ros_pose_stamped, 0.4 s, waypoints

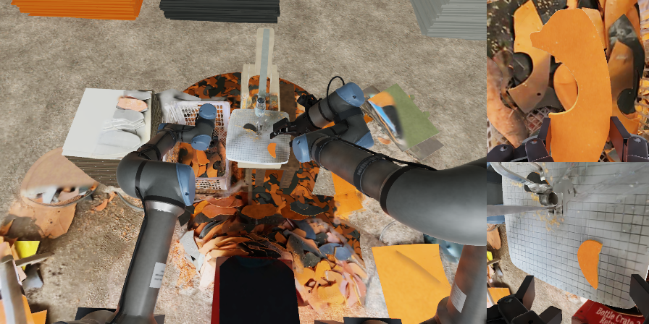R 635 -133 61, -1 57 -82, 0 -82 -57, 88. L 825 219 -311, 1 21 -98, -2 98 21, 57. Camera 113 -15 897, 46 1 -89, 3 -100 0
right_pose: {position: {x: 0.6354, y: -0.1332, z: 0.0613}, orientation: {x: -0.954, y: 0.001, z: 0.003, w: 0.298}}
right_gripper: {position: 0.0876}
left_pose: {position: {x: 0.8255, y: 0.2193, z: -0.3106}, orientation: {x: -0.008, y: 0.995, z: 0.104, w: 0.008}}
left_gripper: {position: 0.0566}

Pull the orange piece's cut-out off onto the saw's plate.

right_pose: {position: {x: 0.6354, y: -0.1332, z: 0.0612}, orientation: {x: -0.954, y: 0.001, z: 0.003, w: 0.298}}
right_gripper: {position: 0.0874}
left_pose: {position: {x: 0.8052, y: 0.2225, z: -0.4204}, orientation: {x: -0.002, y: 0.994, z: 0.112, w: 0.003}}
left_gripper: {position: 0.0460}
